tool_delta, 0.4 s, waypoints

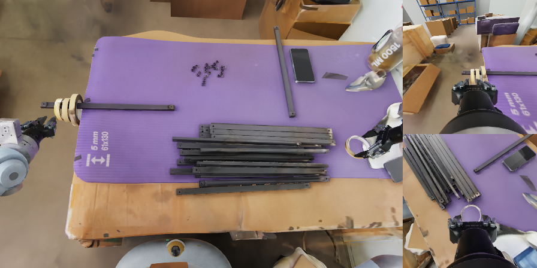R 626 783 311, -19 98 8, 53 3 85, 83. L -430 784 377, -9 64 76, 100 7 6, 27. Camera 863, 8 91 40, 100 -9 0

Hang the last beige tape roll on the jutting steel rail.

R507499488500499500497 L499502499500500500499
